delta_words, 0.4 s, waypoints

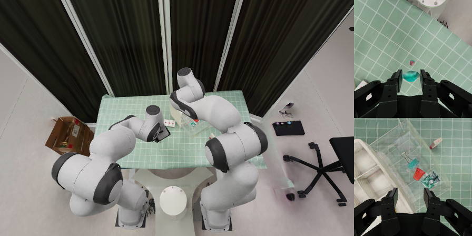R 102 1006 679, 20 98 0, -2 0 -100, 45. L -113 1092 504, 0 100 0, -83 0 -56, 30. Camera 1265, 0 86 51, 100 0 0

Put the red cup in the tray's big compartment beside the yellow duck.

R right 30 down 36 near 28 tipaway 13 cw 24 tipleft 7 open 1 L right 0 close 29
